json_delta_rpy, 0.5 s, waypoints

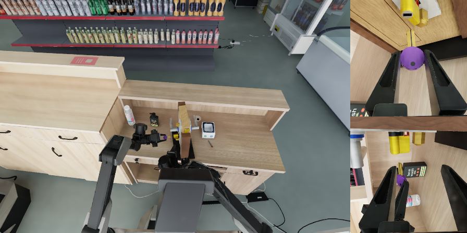R 410 17 164, 95 -20 -25, -27 -9 -96, 47. L 492 83 167, 36 -86 -36, -85 -14 -50, 25. Camera -59 5 1013, 65 1 -76, 1 -100 0

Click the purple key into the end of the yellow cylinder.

{"right": {"position": {"x": 0.2, "y": 0.2, "z": -0.1}}, "left": {"position": {"x": 4.6, "y": -11.9, "z": 8.7}, "rotation": {"roll": 1.2, "pitch": 0.7, "yaw": -1.9}, "grip": 0.00}}
